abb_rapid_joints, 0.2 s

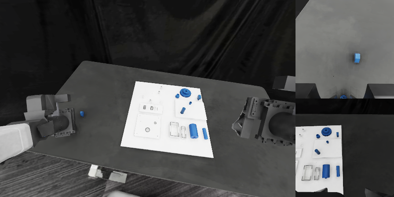R joints 1 73 71 -43 0 0, 332 -246 217, 70 0 -71, 1 -100 1, 74. L joints 20 87 40 -7 -1 0, 301 363 20, 54 21 -82, 36 -93 -1, 25. Camera 128 34 548, 61 6 -79, 17 -98 5
T_ROB_R: MoveAbsJ [0.7,73.3,70.6,-42.6,0.2,-0.4], vmax, fine, tool0;
T_ROB_R: g_MoveTo 74.0;
T_ROB_L: MoveAbsJ [20.4,87.2,39.6,-7.1,-0.6,-0.1], vmax, fine, tool0;
T_ROB_L: g_MoveTo 24.7;

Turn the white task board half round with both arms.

T_ROB_L: MoveAbsJ [20.3,86.8,39.5,-7.3,-1.0,-0.6], vmax, fine, tool0;
T_ROB_L: g_MoveTo 24.9;
